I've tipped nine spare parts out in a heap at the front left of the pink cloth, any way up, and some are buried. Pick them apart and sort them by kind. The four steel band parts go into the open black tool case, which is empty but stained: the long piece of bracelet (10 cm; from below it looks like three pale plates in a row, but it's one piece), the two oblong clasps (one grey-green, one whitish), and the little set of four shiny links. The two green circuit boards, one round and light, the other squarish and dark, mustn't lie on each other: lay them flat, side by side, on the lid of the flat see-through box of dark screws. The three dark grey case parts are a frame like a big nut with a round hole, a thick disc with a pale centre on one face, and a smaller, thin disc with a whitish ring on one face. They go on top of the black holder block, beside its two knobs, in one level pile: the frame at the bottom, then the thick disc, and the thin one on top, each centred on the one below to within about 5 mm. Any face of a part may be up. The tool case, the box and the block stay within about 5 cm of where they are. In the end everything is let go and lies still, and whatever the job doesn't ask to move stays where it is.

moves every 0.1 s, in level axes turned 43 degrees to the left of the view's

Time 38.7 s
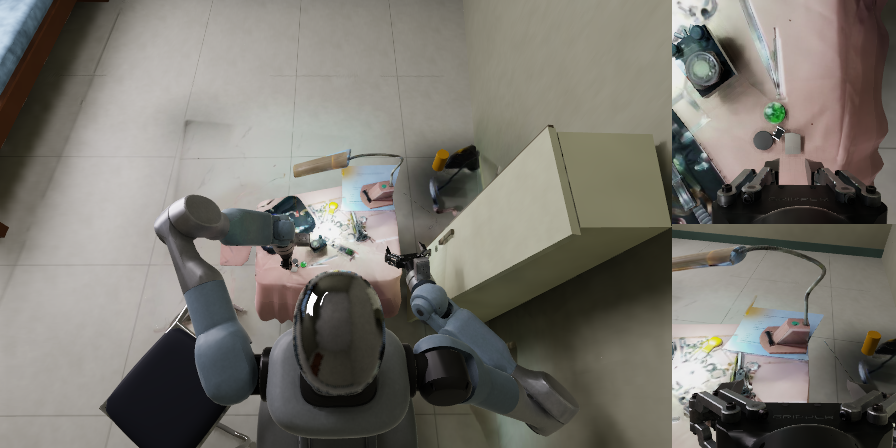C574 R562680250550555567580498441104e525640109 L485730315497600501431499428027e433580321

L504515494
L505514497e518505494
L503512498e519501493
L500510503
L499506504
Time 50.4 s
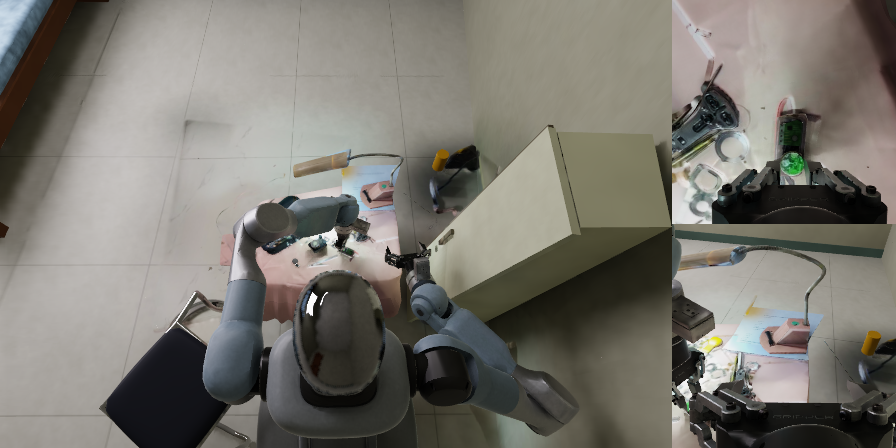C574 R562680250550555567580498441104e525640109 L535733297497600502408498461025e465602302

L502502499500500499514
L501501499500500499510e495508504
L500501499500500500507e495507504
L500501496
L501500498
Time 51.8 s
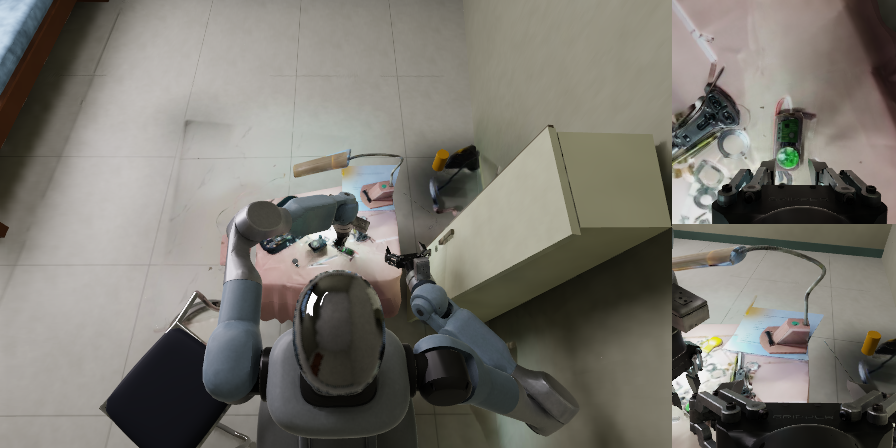C574 R562680250550555567580498441104e525640109 L534727298498600502408499461034e460600306

L462472518500503500486e458481532
L448487519499503500486
L438498521499503501490
L439499523500504500500
L440504522500504500500
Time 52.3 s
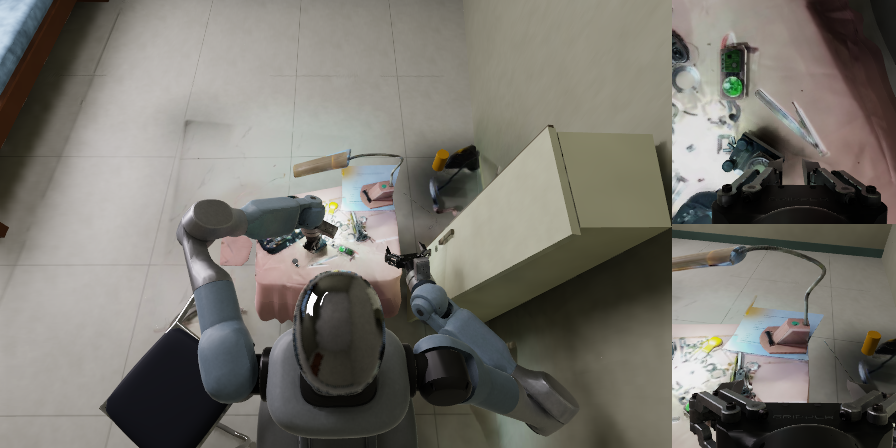C574 R562680250550555567580498441104e525640109 L511721309499600502406499466021e439592320

L440508522499503501500
L456516515e465507510
L473523510500502500500e479515506
L488516499
L495506499
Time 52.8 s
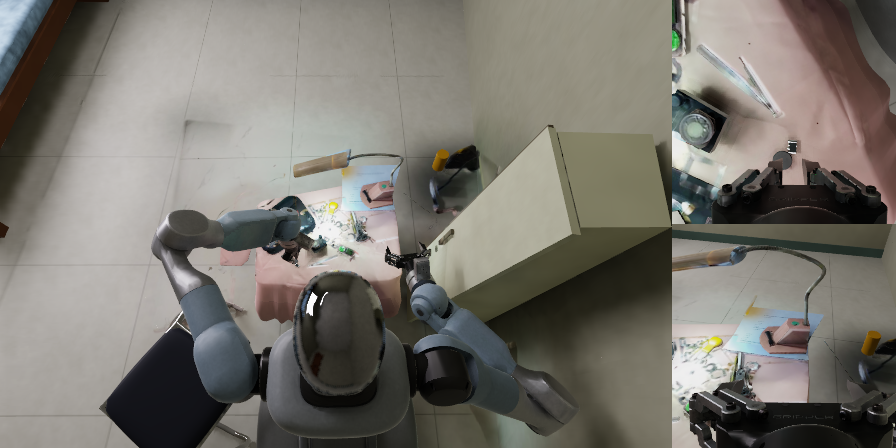C574 R562680250550555567580498441104e525640109 L492729317498600502405499469021e424594324

hold
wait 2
L501506497
L502511494
L502514492
L502514494
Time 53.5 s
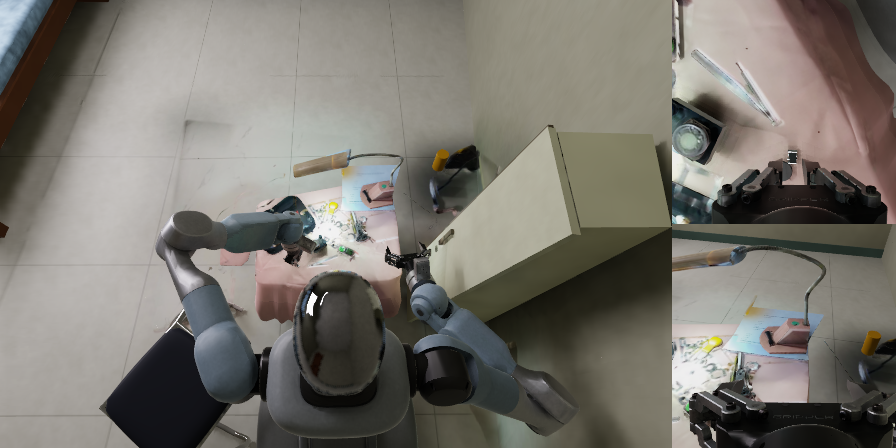C574 R562680250550555567580498441104e525640109 L493733314498600502405499470021e426597324

L501512497
L500510500
L500506501
L500503500
L500502500500500500486
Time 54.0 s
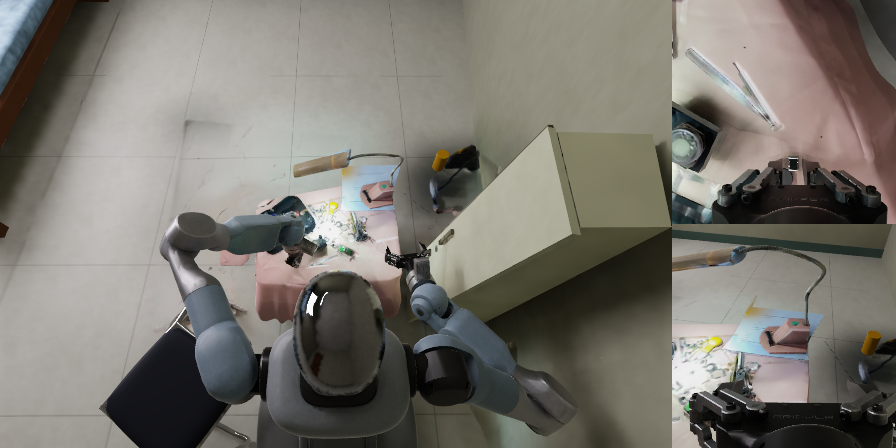C574 R562680250550555567580498441104e525640109 L493736314498600502405499469019e427599324

L500502500500500500486
L500501500500500500490
hold
hold
hold
L500494499500500500504
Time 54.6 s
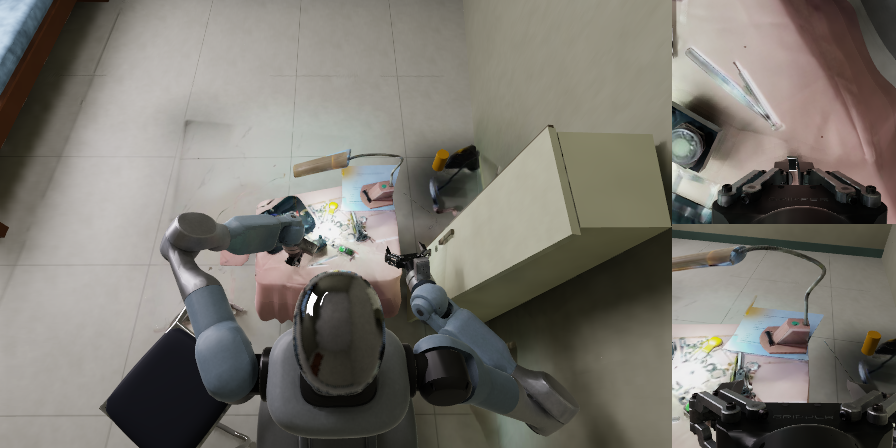C574 R562680250550555567580498441104e525640109 L493736314498600502405499469010e426599324

L500487499
L499476509500500500490
L499470519
L500478540500499500504
L500490553
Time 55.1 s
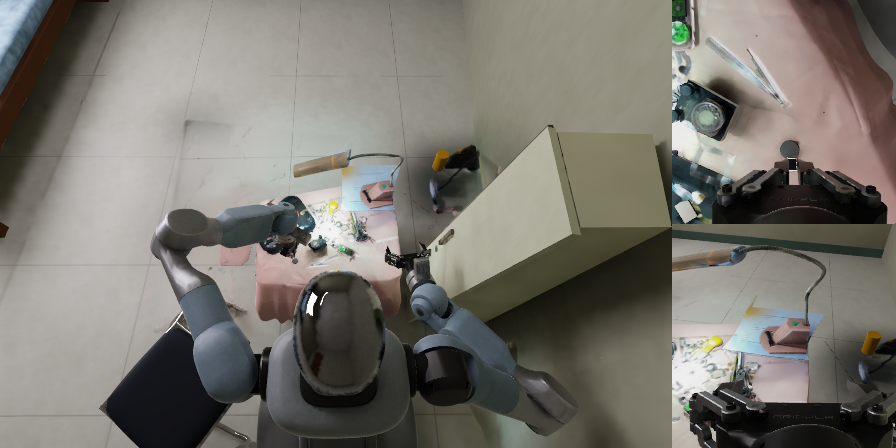C574 R562680250550555567580498441104e525640109 L493727323498600501404499471010e424594325

L498498565
L497499567e496513501
L497501564e499517500
L499502560
L499508546
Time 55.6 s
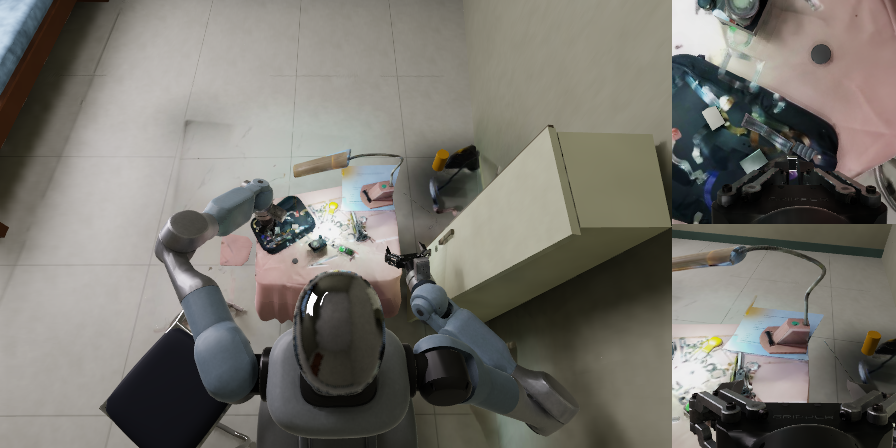C574 R562680250550555567580498441104e525640109 L493728353498600501405499470010e424599324

L500514533
L499511515
L499503506
hold
hold
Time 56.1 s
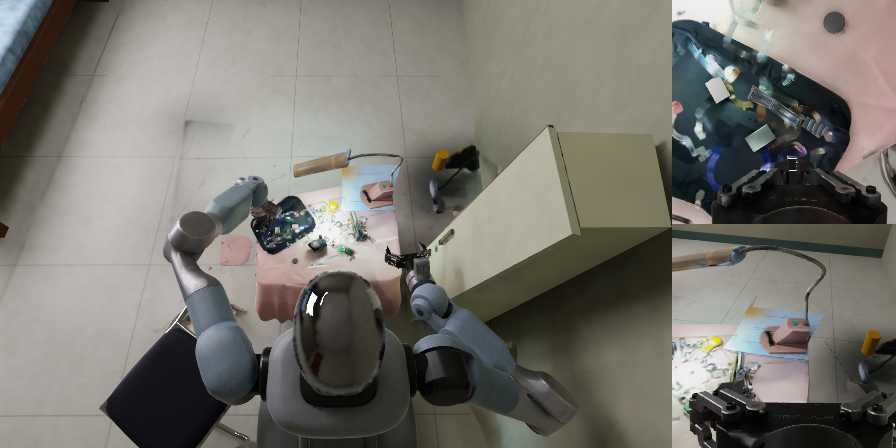C574 R562680250550555567580498441104e525640109 L492731359498600502405499469010e427603323

hold
L501506500
L501513500
L500513499
L499508499
L500503501500500500514
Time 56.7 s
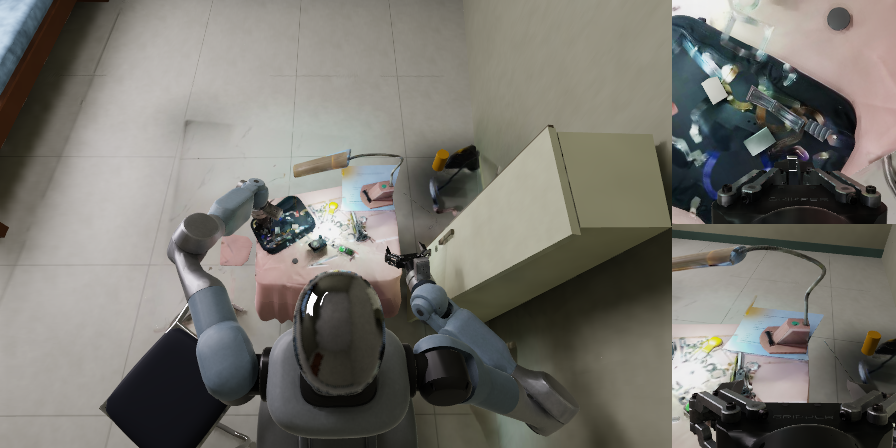C574 R562680250550555567580498441104e525640109 L493735359498600501405499469011e428605323

L500502500500500500511
L500501500500500500508
hold
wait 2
L500494500
L500488500
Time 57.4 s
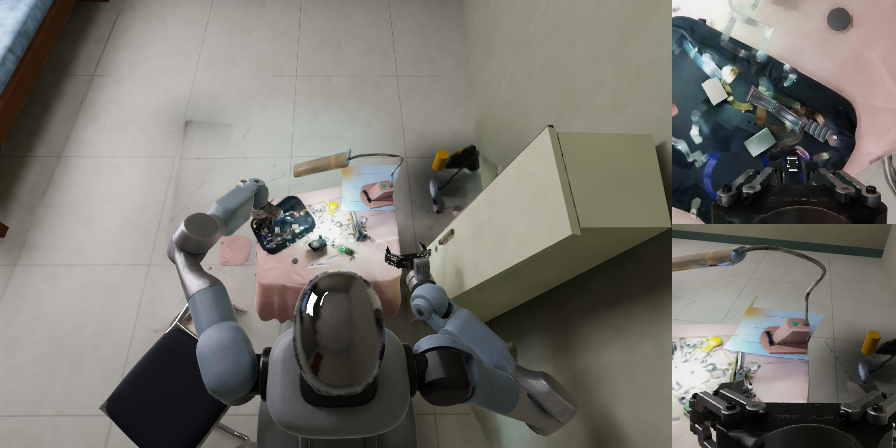C574 R562680250550555567580498441104e525640109 L493734359498600501405499469020e428605323

L500479488
L500474476
L502482453500501500513
L502493439500501500513
L501500430498502500509e487500502
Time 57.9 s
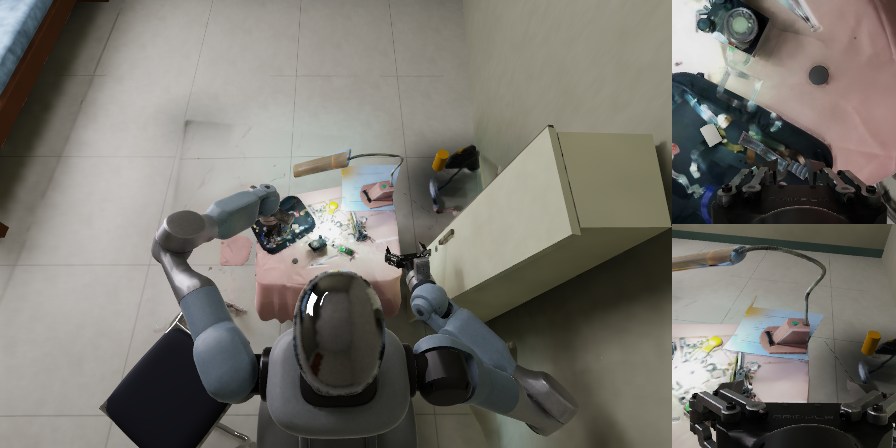C574 R562680250550555567580498441104e525640109 L493726341498600503405499468032e422597325

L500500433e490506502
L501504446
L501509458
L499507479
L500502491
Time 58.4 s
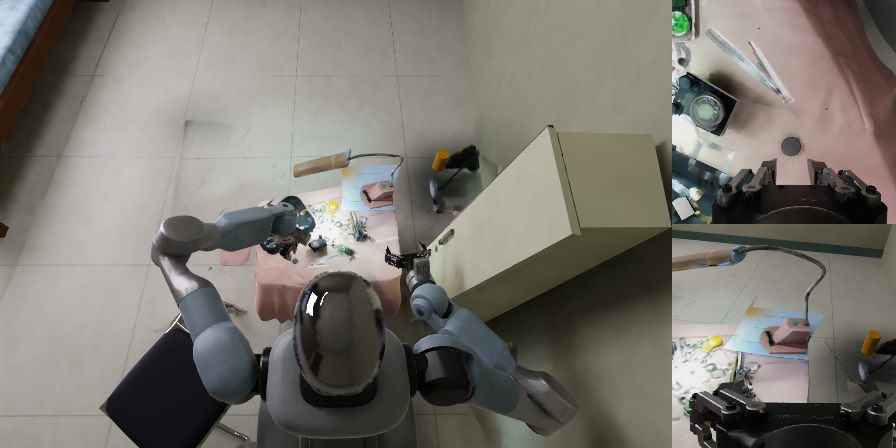C574 R562680250550555567580498441104e525640109 L493729322498600501405499469032e421600325

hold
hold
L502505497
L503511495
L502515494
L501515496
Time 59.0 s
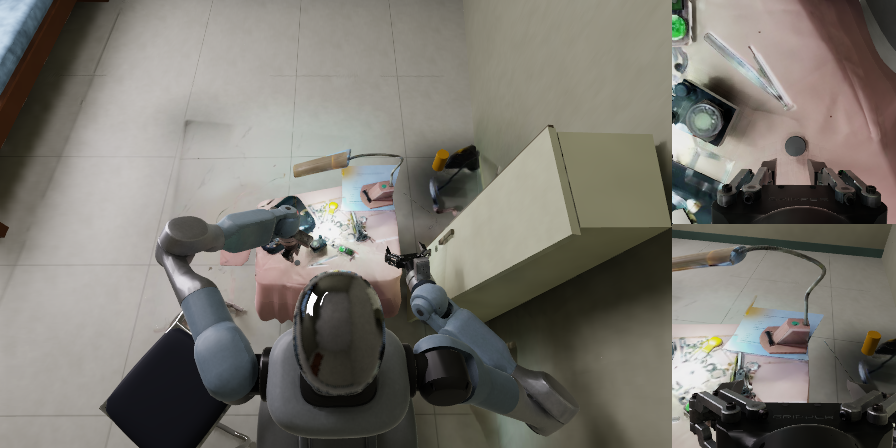C574 R562680250550555567580498441104e525640109 L495733320499600501405499469032e422602324

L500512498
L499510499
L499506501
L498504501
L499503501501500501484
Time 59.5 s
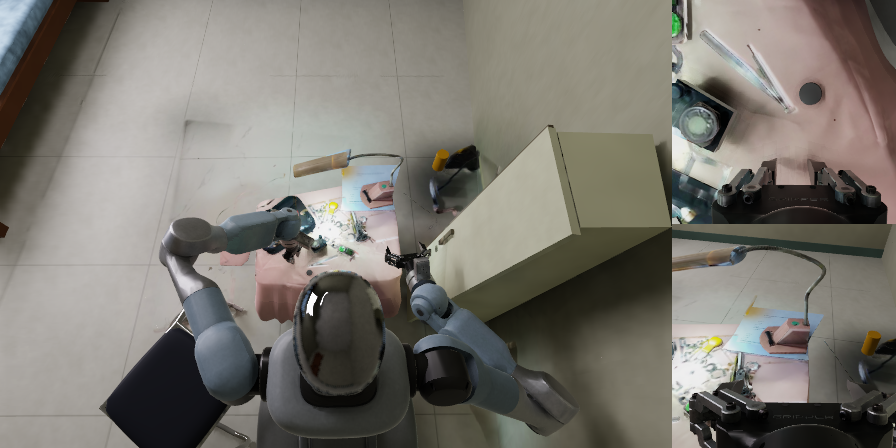C574 R562680250550555567580498441104e525640109 L495736320498600502405499468030e424604324

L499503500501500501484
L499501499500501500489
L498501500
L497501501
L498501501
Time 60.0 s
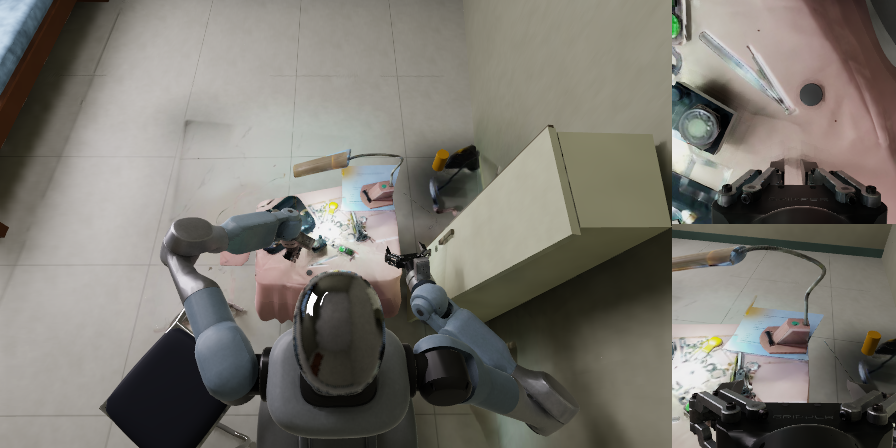C574 R562680250550555567580498441104e525640109 L495736319498600502405499469018e424604324

L498501501
L498501500
L498501500
L498501500
L498494501
L498488500
L499481493
L501478484
L503486469500500500516
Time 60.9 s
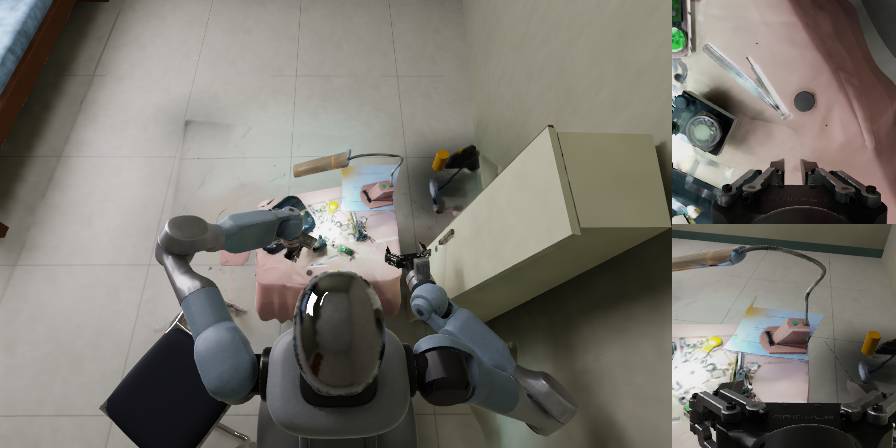C574 R562680250550555567580498441104e525640109 L495730316498600503405499468020e423601324

L504495461500500500516
L503503462499501500512
L502507471
L500505485
L500502493
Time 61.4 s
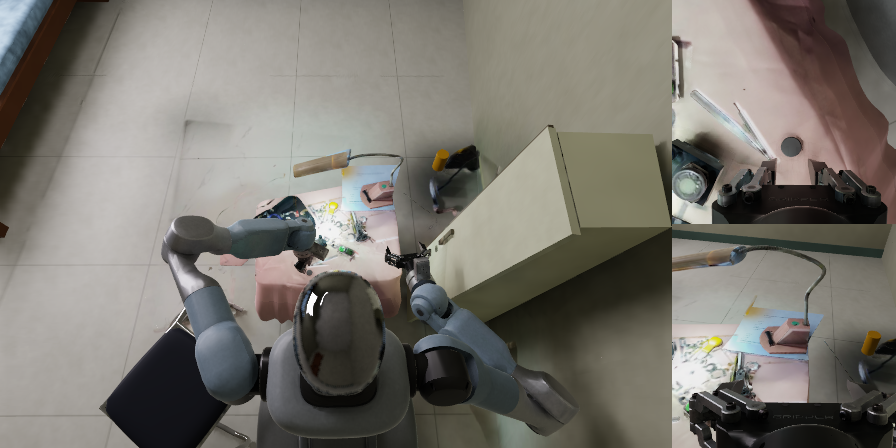C574 R562680250550555567580498441104e525640109 L496731304498600503405499469033e426603324

hold
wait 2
L502503496
L503506494
L502509494
L501509496
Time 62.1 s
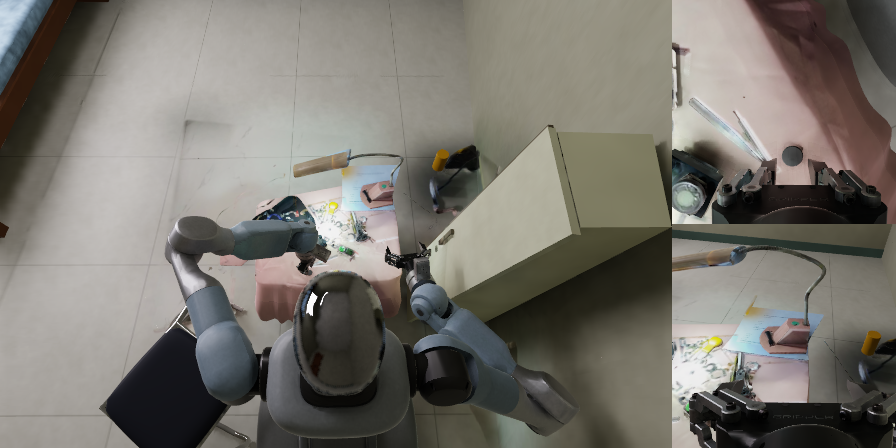C574 R562680250550555567580498441104e525640109 L497733301498600502405499469033e427604323

L500509498
L500509499
L499506501
L499504501e506496499
L499502501500500501484e506494499
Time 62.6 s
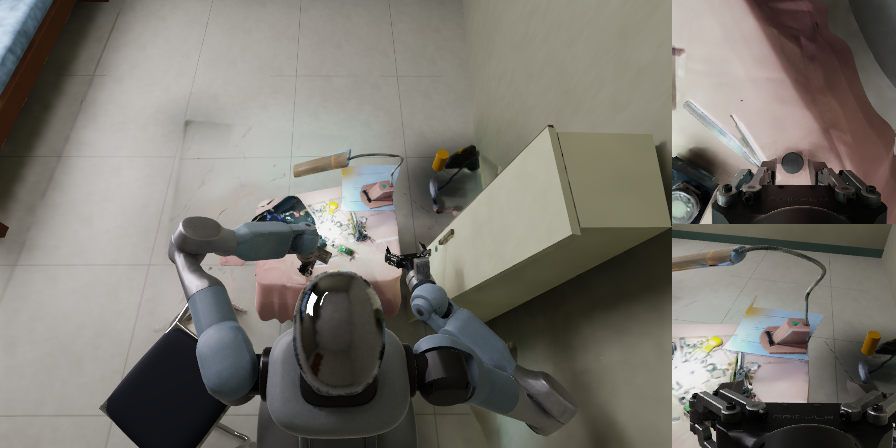C574 R562680250550555567580498441104e525640109 L497736301498600502405499469031e429605323

L499501502500500501484
L499501502500500500488
L499501501500500500495
L498501500500500500495
L498501500
L498501501500500501506
L498501501
L498501501
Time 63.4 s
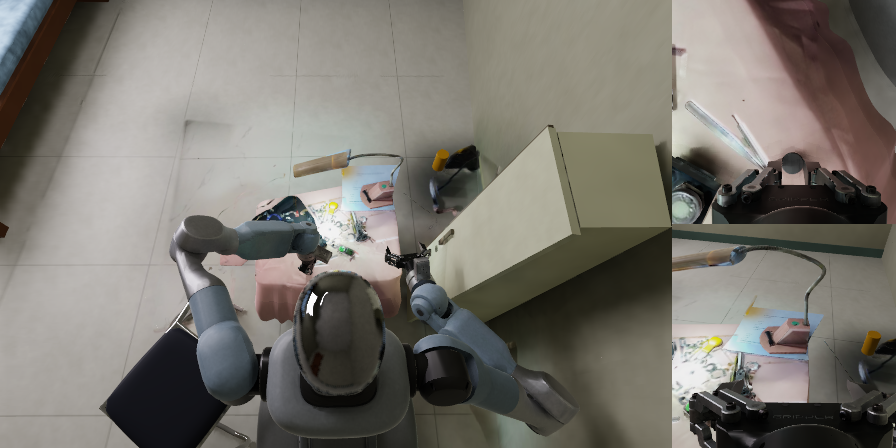C574 R562680250550555567580498441104e525640109 L497736301498600502405499469022e430605322

L498501500
L498501500
L498494500
L498488501
L503475505
L508467509
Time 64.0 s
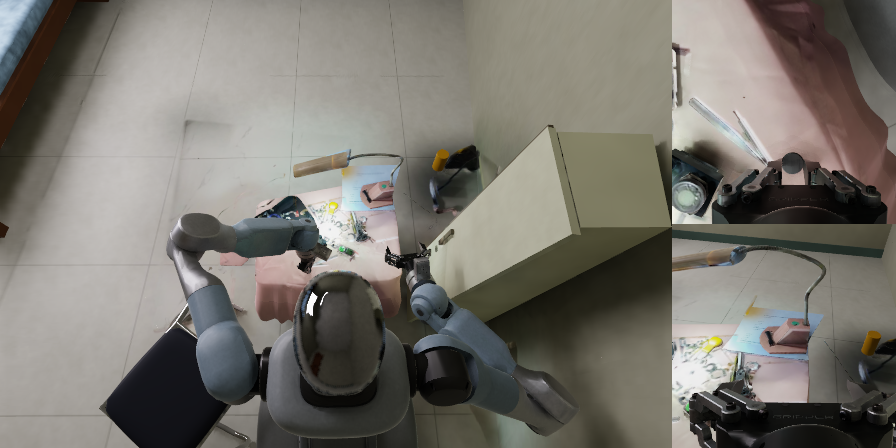C574 R562680250550555567580498441104e525640109 L497730302497600502405497469022e430601323

L523466521
L532471530
L538481538
L538490539
L530496532
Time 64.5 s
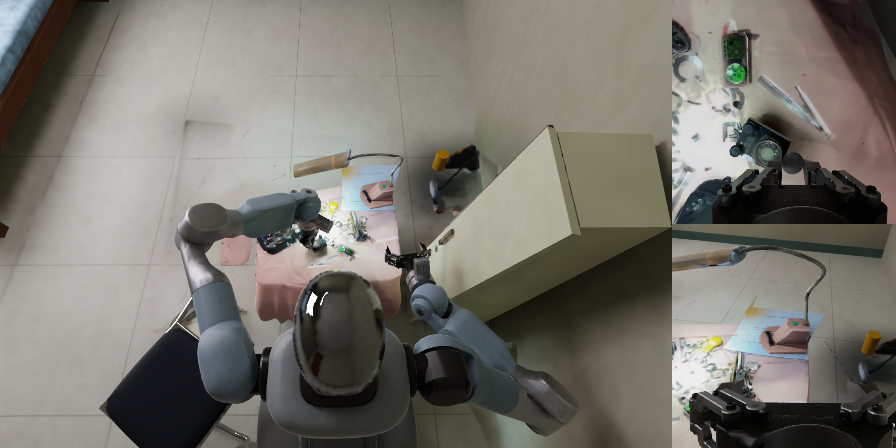C574 R562680250550555567580498441104e525640109 L513720316497600502405498470022e436596321

L522497525
L511499513e505507498
L504499505e499506500
hold
hold
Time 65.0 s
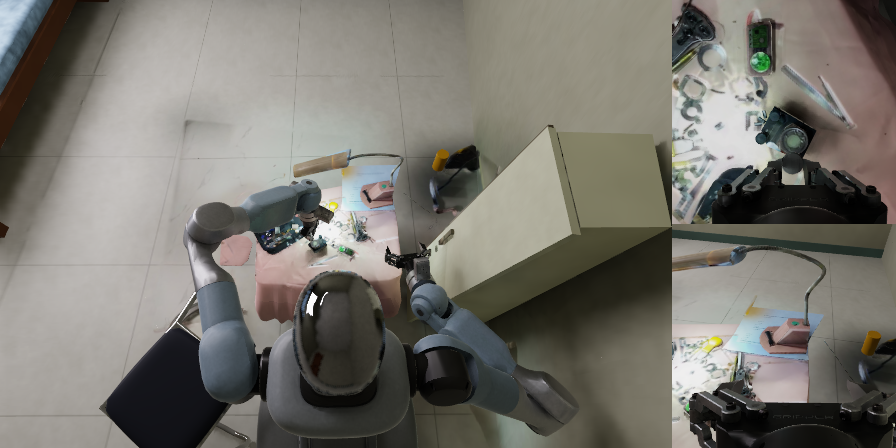C574 R562680250550555567580498441104e525640109 L517720321497600502405498469022e440599319

hold
hold
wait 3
L502504492
L504507483
L505510482
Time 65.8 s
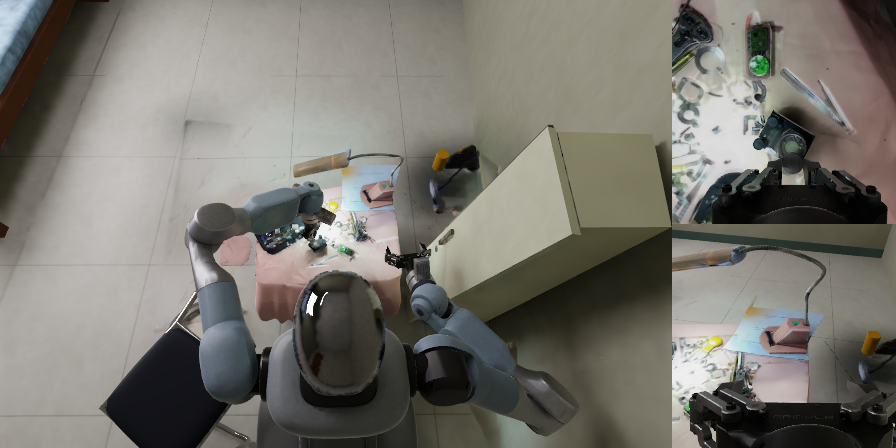C574 R562680250550555567580498441104e525640109 L517721318497600502405498468022e440600319

L504510488
L502508496
L502506499
L501503500500500499514e497506501
L501502500500500499510e497505501
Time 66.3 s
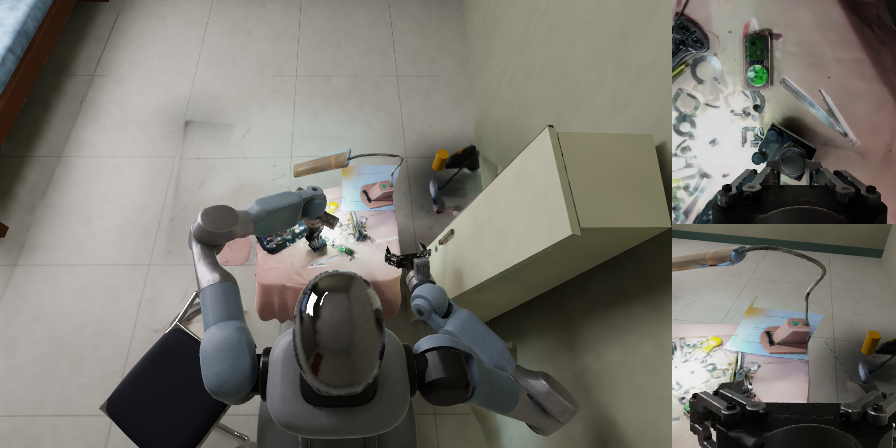C574 R562680250550555567580498441104e525640109 L518724316498600502405499469025e441602318

L500501499500500500507
hold
hold
hold
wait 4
L500493500
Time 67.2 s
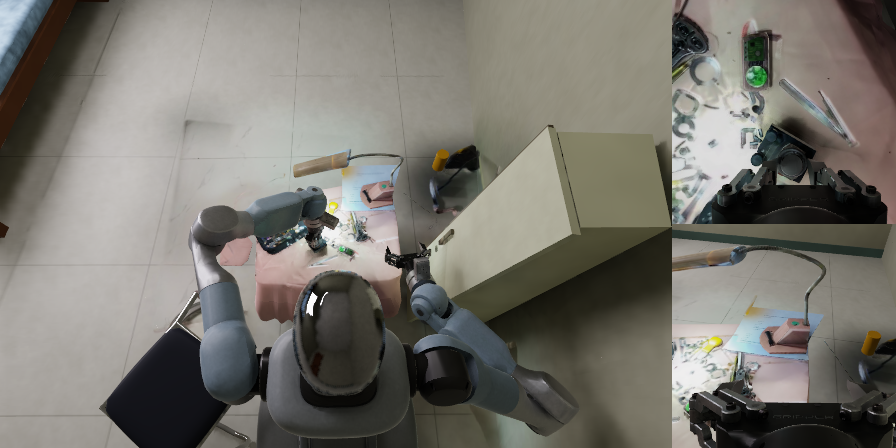C574 R562680250550555567580498441104e525640109 L518724316498600502405498469032e440602319

L500486500
L495470499499500499540
L489457498499500499540
L488455498500500499540
L490460495500501499540
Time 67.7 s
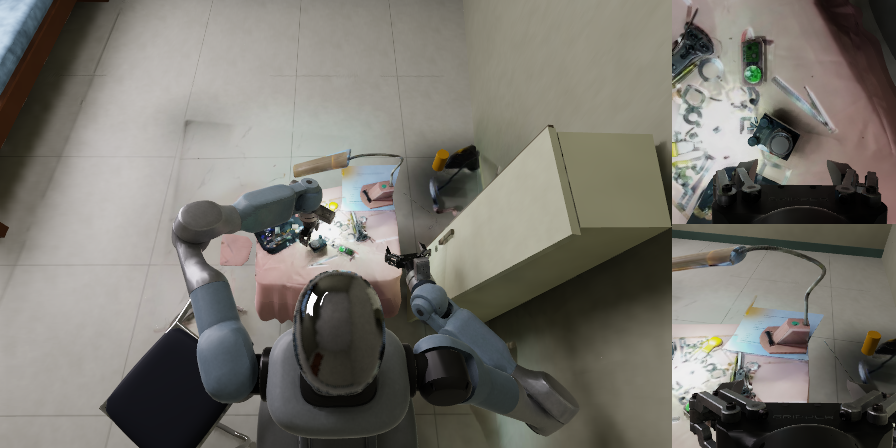C574 R562680250550555567580498441104e525640109 L514708316498600502405499469079e434593321

L494479495499501500530e487493504
L499493497499500500517e494502502
L500501497499500500505
hold
hold
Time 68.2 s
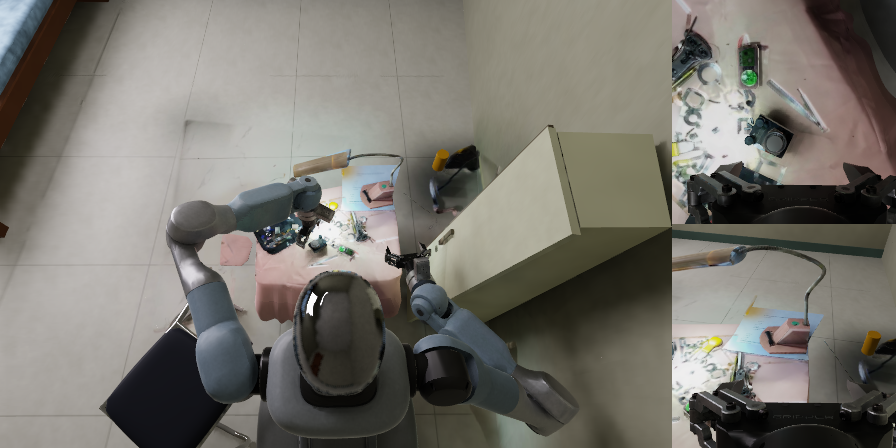C574 R562680250550555567580498441104e525640109 L513705315497600502405498469103e432591322

hold
hold
hold
hold
hold
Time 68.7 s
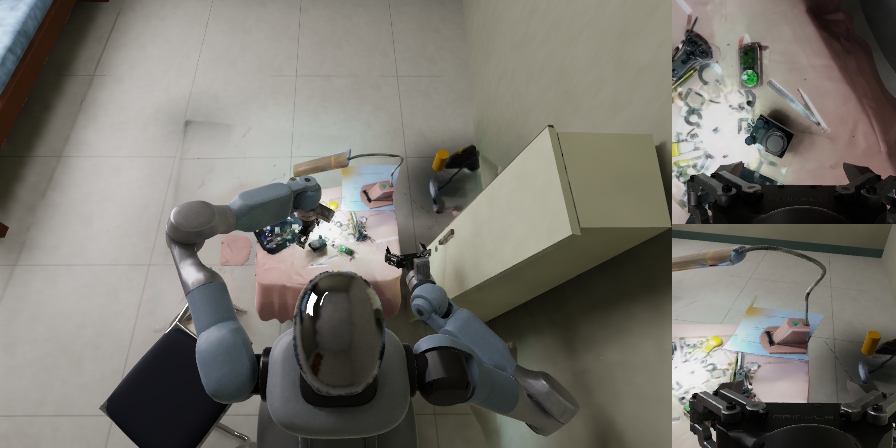C574 R562680250550555567580498441104e525640109 L513705315498600502405498469103e432591322

hold
hold
hold
hold
hold
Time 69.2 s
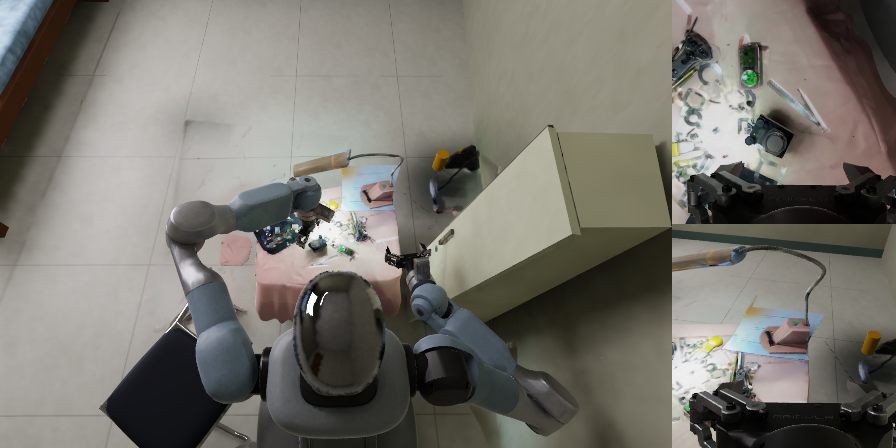C574 R562680250550555567580498441104e525640109 L513705315498600502405498469103e432591322

done
